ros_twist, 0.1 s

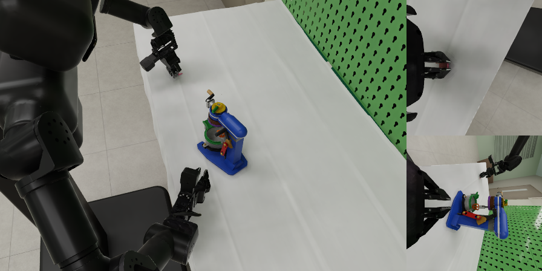R 377 -85 75, 51 80 -32, 84 -54 0, 15. L 383 508 16, 17 8 -98, -45 89 0, 13. Camera 242 -662 1050, 14 60 -79, 97 -23 0

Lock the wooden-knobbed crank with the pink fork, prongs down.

right_twist: {linear: {x: 0.000, y: 0.000, z: 0.000}, angular: {x: 0.00, y: 0.00, z: 0.00}}
right_gripper: {position: 0.016}
left_twist: {linear: {x: -0.007, y: 0.001, z: 0.016}, angular: {x: 0.00, y: -0.01, z: 0.02}}
left_gripper: {position: 0.001}
